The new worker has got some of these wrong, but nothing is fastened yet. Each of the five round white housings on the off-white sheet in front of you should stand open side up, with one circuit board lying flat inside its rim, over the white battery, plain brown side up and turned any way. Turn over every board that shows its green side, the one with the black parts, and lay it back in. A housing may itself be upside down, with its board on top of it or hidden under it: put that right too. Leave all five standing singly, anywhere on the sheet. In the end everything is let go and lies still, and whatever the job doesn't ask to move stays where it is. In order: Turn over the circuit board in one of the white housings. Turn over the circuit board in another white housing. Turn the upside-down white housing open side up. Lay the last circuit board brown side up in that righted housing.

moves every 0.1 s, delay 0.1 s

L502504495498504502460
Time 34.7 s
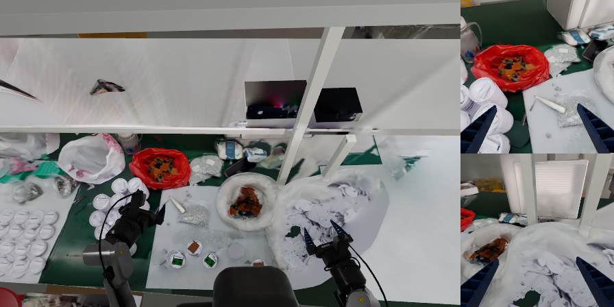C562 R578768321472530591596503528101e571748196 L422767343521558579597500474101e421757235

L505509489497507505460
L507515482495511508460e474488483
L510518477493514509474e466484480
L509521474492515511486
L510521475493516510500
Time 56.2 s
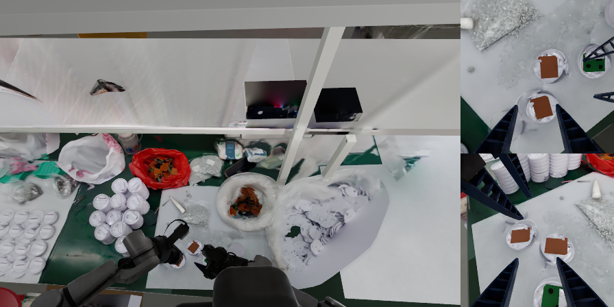C562 R467806298424557530546515588050e575758243 L445801304522595522576498435048e384717248

R522490503498501503500 L519503496498500502500
R528490502495501504500 L524505494497499504500
R529492505497501502500 L527503495
R526490505497500503500 L526504496498501502500
R529490504496500504500 L529507494496500504500
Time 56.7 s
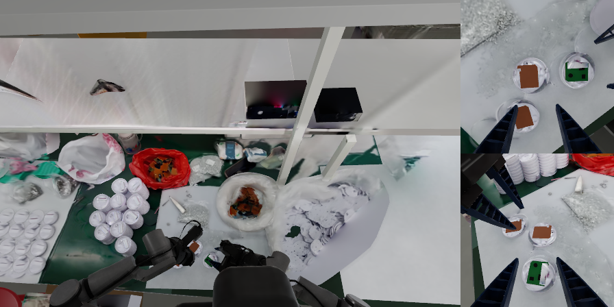C562 R480802299422556528546522586050e589751245 L456803302517597517576498436048e391726256

R531492506496501503500e528481502 L532508494496500504500e525511533
R527492504495501504500e524481501 L527507495496500504500e523503533
R523493503495502505500 L520507497496501505500
R523495504495502503500 L520507496496500504500
R519496503495501503500 L517508496496499504500e522499524
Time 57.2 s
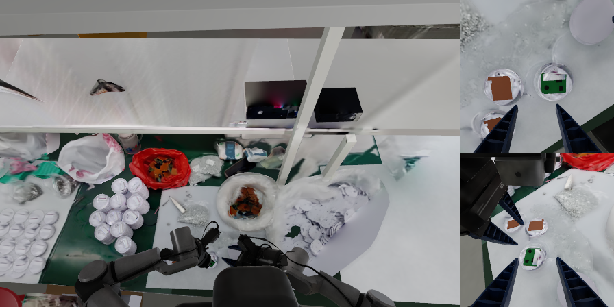C562 R493798300418552524545534583050e602742247 L469807298509599510577499436048e403732269

R516496504495501504500 L515508497496499505500e520494526
R514498503495501504500 L510507500496500505500
R513498503495501503500 L509507499495500504500
R508499502497502502500 L504505499497500503500
R507499503497502502500 L503505500e506487515
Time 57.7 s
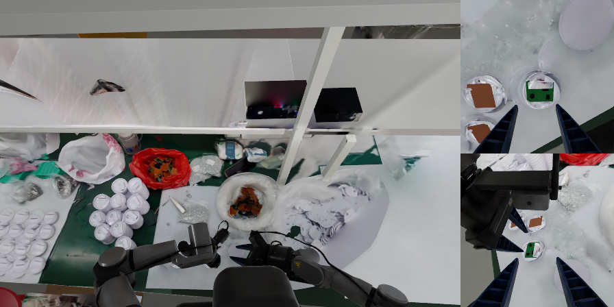C562 R501797301415549520544544578050e608735250 L475811297501600501578500437048e413732278

R507498501495501503500 L502507500499500502500e505484516
R506498503497501502500 L498505502
R505499502497501502500 L501504501
R505499501496501503500 L500504500e501489508
R505499502496502503500 L500505500e501485511
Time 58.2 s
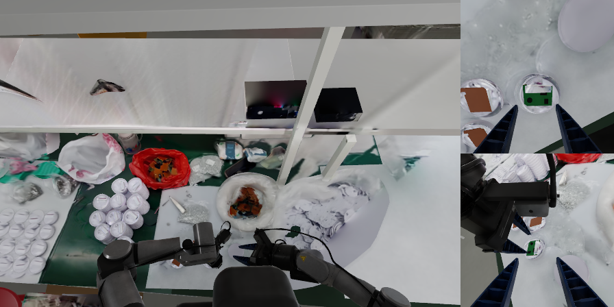C562 R503796301413547518543550575050e608735248 L476814296500600500578500437048e416729282

R504499502496502503500 L497504502
R504499501496501503500 L498505501
R505499502497501503500 L500505501
R503499502 L500503500e502493505
Le501492506
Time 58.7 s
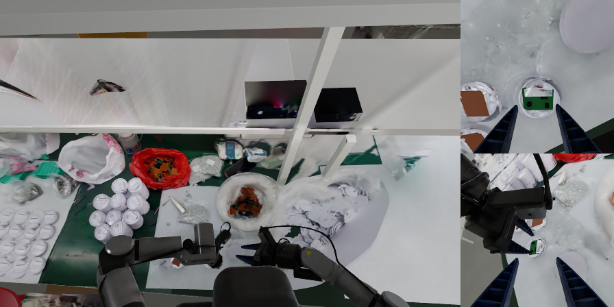C562 R506796301412544516541557571050e608736246 L476816296500600500578500437048e416725285

L498500502
L500500500
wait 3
L501502501
L501504501
L500505500
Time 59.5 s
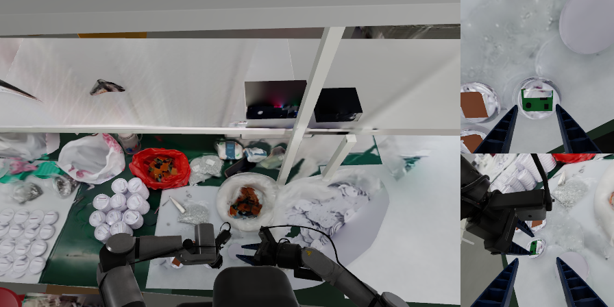C562 R506796302412544517541557571050e608736246 L476817297500600500578500437048e417724286

L500505499e503495504
L500506499e503494505
L499505500
L500505499
L500505500
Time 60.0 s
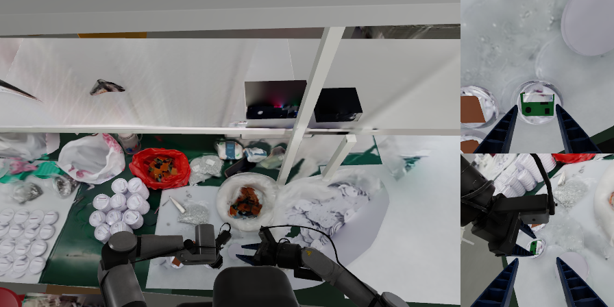C562 R506796302412544517541557571050e608736246 L476819297500600501578501437048e418723287

L500505499
L499504499
L500503499
L500502500
Le502497503
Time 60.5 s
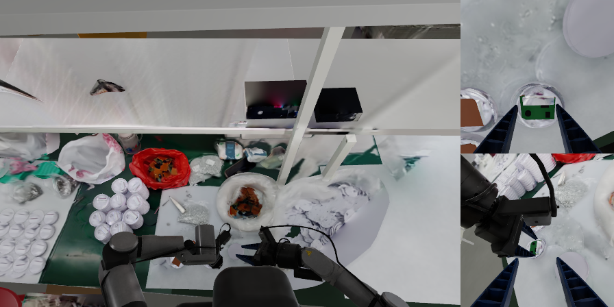C562 R506796302412544517541557571050e608736246 L476820297500600501578501437048e418724287

hold
hold
hold
hold
L500500499499500500481
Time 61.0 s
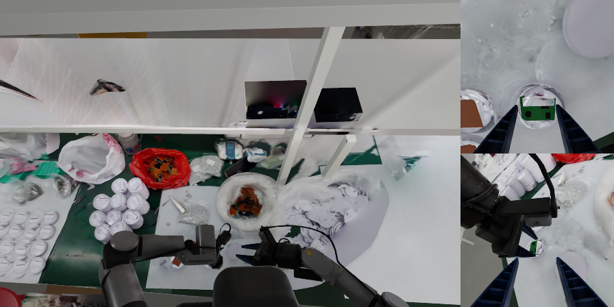C562 R506796302412544517541557571050e608736246 L476821297500600501578501437048e418723287

L500500499499500500481
L500500501500500500489
L500500500500500500490
L500500500500500500490
L500500500500500500490
R499495504497501501500 L500493501501501499490
R498491509495501503500 L501486502501502498490
R498489511493502505500 L503478507504506493490
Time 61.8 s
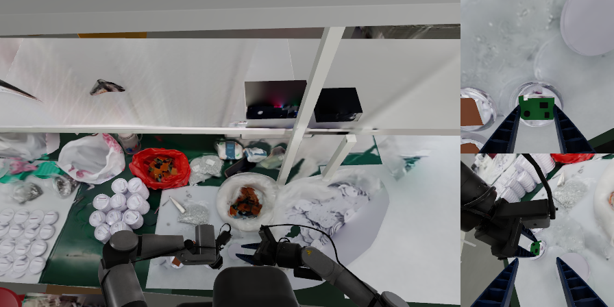C562 R505794303411543516541560569050e607736246 L476819296500600500577500436040e417722287

R498489512492503507500 L504473510507510488490
R497489511491503507500 L504472513508511486490
R497489512491503507500 L505473514508510486490
R497488512491502508500 L505474515507510486490
R497489512491503508500 L504474515507510485490
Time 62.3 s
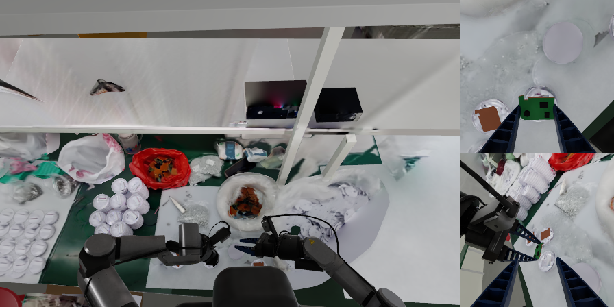C562 R504788308407532514535576555050e605739249 L479805303526596510561492421040e404712282

R496489512491503507500 L505474516507509485490
R496489511491503507500 L504475516506509485490
R496488512491503507500 L505475516506509485490
R496489511491502507500 L503476519506507485490e485493483
R495489511491502507500 L504477518506507484490e487498484
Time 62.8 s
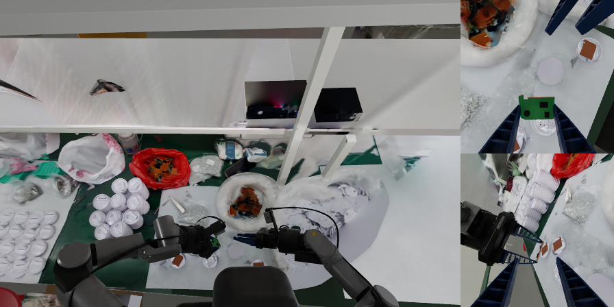C562 R502783314404524515528587540050e601741251 L483793310552585513544487411040e394705275

R495489511491503507500 L504478517506506483490
R495489511491503507500 L503481516506504483490
R494489510491503508500 L503483514505504483490
R493489510491503508500 L502485512505503482490
R492490510491502507500 L503486511505502482490
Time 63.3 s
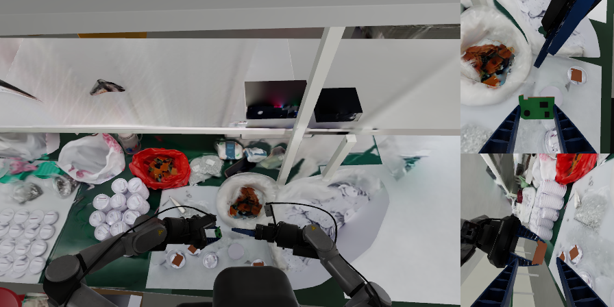C562 R500778319403513518517596523050e598743254 L486782317576563514527487405040e390710267

R492491509491502507500 L502490509505501482490
R492491507491503507500 L502490508506501481490
R492494504491503507500 L501491507506500481490
R492496504492503507500 L501492507505499483490
R495499502494502505500 L500496504503499489490
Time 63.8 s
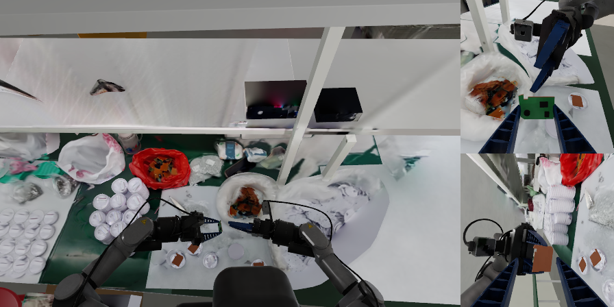C562 R495773323403503522504600505050e593746255 L488776321594530516520491402040e393728257

R496500500496501503500 L500496504504499490490
R496500500497500502500 L500494504506499489490
R495500500497500502500 L500496504505499489490
R495499499 L500496504505499489490
R494499499 L500495504505498488490
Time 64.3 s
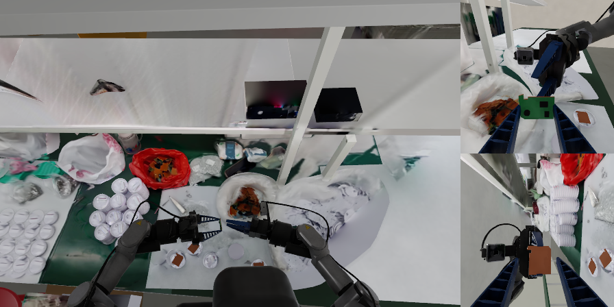C562 R493773324403500524500600500050e591748255 L488774323598511518519497402040e399738254

R494499499 L500495504505498488490
R496500499 L499497503503499493490
R498500499 L499499502
Le502503497
hold
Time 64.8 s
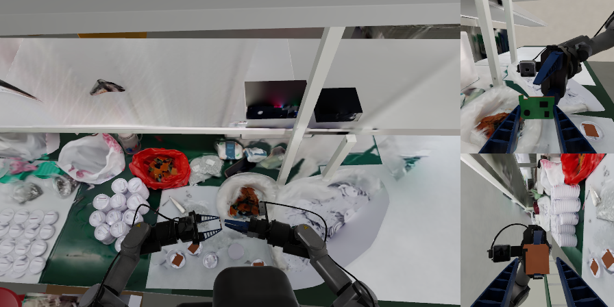C562 R492773324403500524500600499050e590748255 L488773323598500520520499402040e404743253

hold
hold
hold
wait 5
R497500500
R494500500
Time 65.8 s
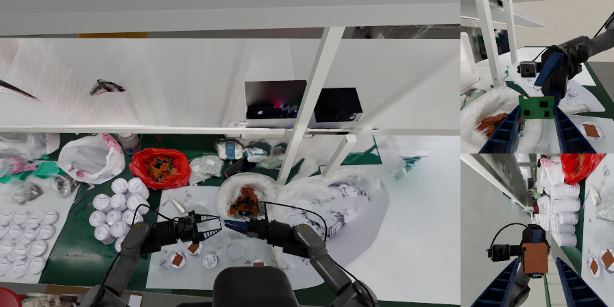C562 R492773323403500523500600500050e590748255 L488773324598500520520500402040e404744253

R493499500
R494499500
R495498500
R495499500
R495499500
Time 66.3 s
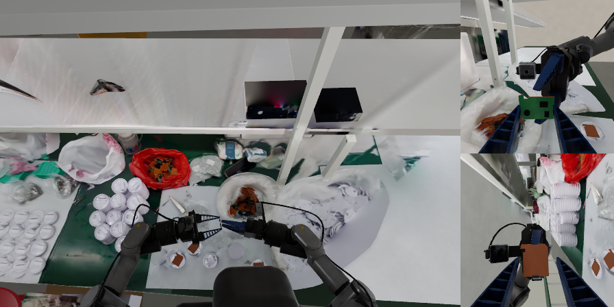C562 R489773323403500523500600500050e589749256 L488773324598500520520500402040e405744253

R494499500
R496498500
R498498500
R500499500500501500471
R500500500500501500471
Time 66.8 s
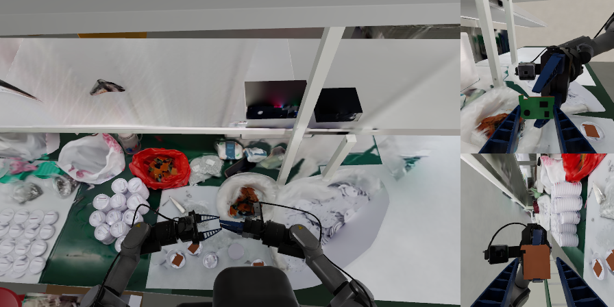C562 R487773323403500523500600500038e589749256 L488773324598500520520500402040e405744253

R501500500500500500483
R501500500500500500490
R501500500500500500490
R501500500500500500490
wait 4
L500500500500500500518
L500500500500500500518
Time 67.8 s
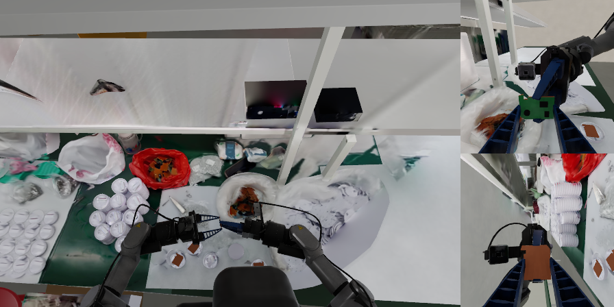C562 R487773323403500523500600500031e589749256 L488773324598500520520499402042e405744253

L500500500500500500513
hold
hold
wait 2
R499505496503498497490 L493499498496499499500
R499509492506496493490 L487498497492498497500
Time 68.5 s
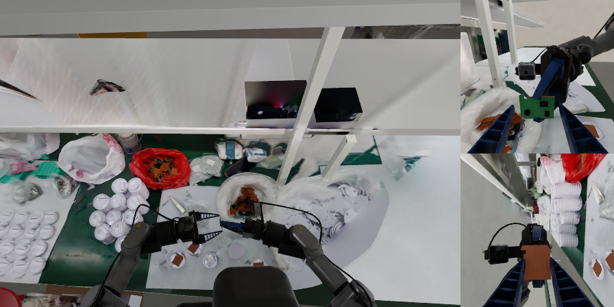C562 R488773323403501523501600501031e590748256 L487772323598500521521497402057e403743252

R497514488509494489490 L478493493487498495500
R495515487511492486490 L473489490484498494500
R493515486511491485490 L471486488483497494500
R493514487511492485490 L474484487483497494500
R493514487512492485490 L477484488483497494500
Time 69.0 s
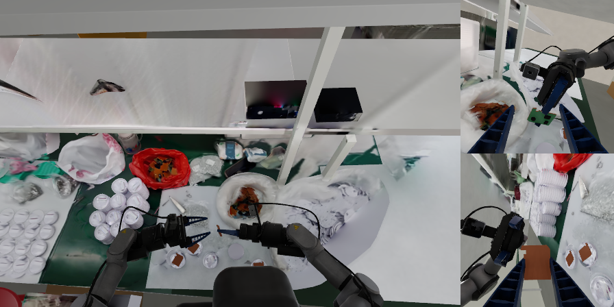C562 R486780317403519513521596518031e593744261 L476767320597496525523471407057e397739246

R493514486512491485490 L479485489483497493500
R493514487512491486490 L482487490483497493500e490492482
R493514487512491486490 L484489491483498494500
R493515487511491485490 L487489492484498494500
R492514487512491485490 L488490493483497493500
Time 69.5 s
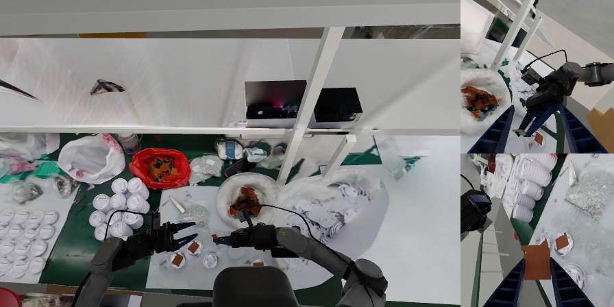C562 R482789310410542505541582540031e595736270 L466760315595494532522441423057e391733238

R493514487513491486490 L490492493483497493500
R493514486512490486490 L491493494483497494500
R493514487512491485490 L493494495483497494500
R492513488512491486490 L494495495483497494500
R491514487512490486490 L495495496483498493500
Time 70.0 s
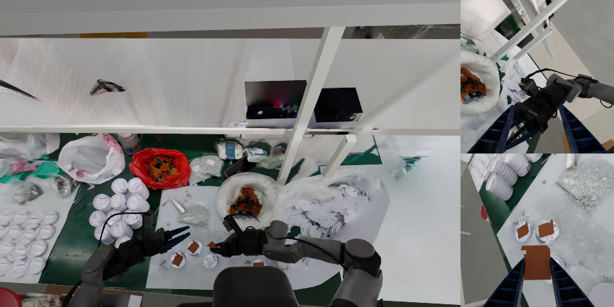C562 R480797305424565504553558562031e591728282 L461757313592494539518417446057e386727232

R492515487511491486490 L495495496483498493500e497493490
R491514488511491487490e477514503 L496496496483497494500e497493489
R492515488511491486490 L496496496483497494500
R493514490511492486490 L498497497483498493500
R494513491511491487490 L500500498483498493500
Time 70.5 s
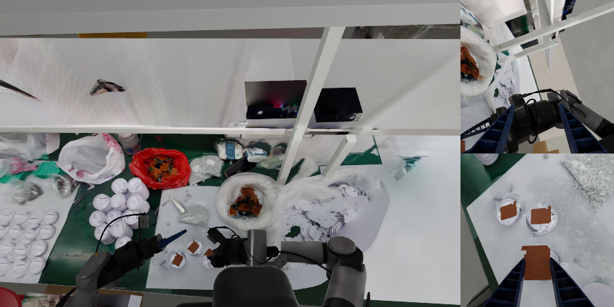C562 R477807299445583510553526580031e579733285 L458754312589497546508403479057e384721228

R495512494511491487490 L501501498483497493500
R497512496511492486490 L501501498483497494500
R497506498506495491490 L501501498490499496500
R498505498504496495490 L501500498497500499500
R501507501505497495490e489505498
